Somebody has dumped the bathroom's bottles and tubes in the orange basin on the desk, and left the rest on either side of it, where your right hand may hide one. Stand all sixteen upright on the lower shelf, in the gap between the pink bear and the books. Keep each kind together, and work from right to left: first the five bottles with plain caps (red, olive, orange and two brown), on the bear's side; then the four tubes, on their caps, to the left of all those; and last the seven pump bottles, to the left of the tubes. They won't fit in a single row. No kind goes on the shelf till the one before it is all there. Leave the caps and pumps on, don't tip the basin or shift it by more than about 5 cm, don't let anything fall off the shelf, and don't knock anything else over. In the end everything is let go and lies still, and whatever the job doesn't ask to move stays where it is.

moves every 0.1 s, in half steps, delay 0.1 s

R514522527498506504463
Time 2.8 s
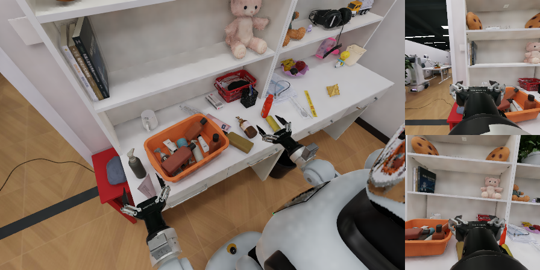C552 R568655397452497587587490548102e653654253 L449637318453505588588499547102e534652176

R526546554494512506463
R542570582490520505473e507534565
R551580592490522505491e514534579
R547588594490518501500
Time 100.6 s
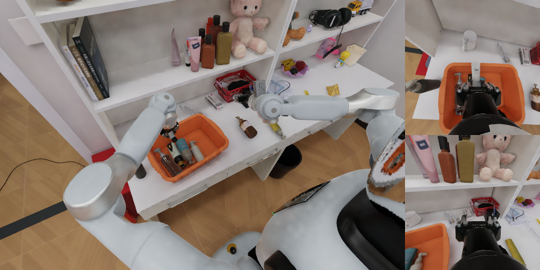C552 R546658442481550585597496524065e651614369 L461684399489592537581487557029e444599283

L558412551539520559490
L558402551546516552490
L560394553555512544490
L554388550559510535490e513522513
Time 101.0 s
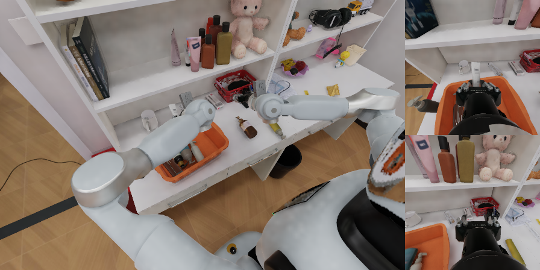C552 R546658442481550585597496524065e651614369 L469663410460565565587506548029e447595288

L556388549560510527490e513532513
L548388548563508519490
L546386550565510517490
L532392551563514517490
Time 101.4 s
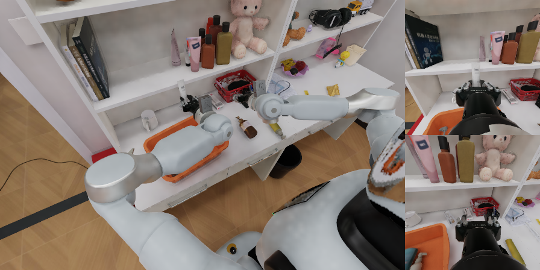C552 R546658442481550585597496524065e651614369 L479636421456520588590501545029e450600291

L522390558563514519490e519548512
L494426576547510518490e527554518
L475468590529506512490
L457488587515500507490
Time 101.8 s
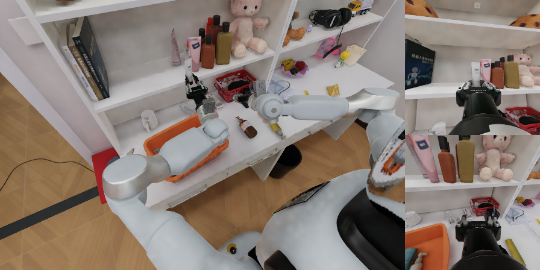C552 R546658442481550585597496524065e651614369 L485617433466480592594497534029e454607294

L456502575
L465510559e531532518
L470512548e529534514
L477520536
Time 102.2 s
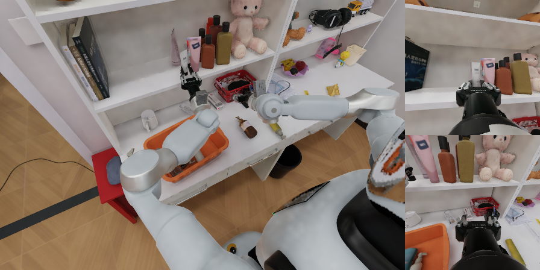C552 R546658442481550585597496524065e651614369 L479617447467475591594498533029e461611300

L482518529
L489516515
L492516503
L498514500e504520494
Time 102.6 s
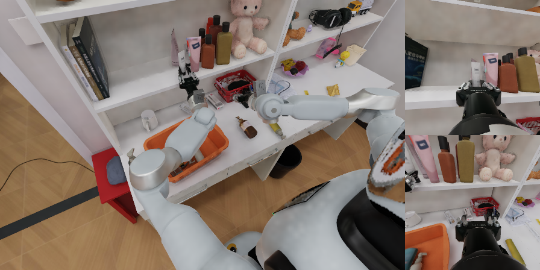C552 R546658442481550585597496524065e651614369 L476620452466475591594498534029e465615302

L502510500e504522494
L500506500
L500504502
L500504502
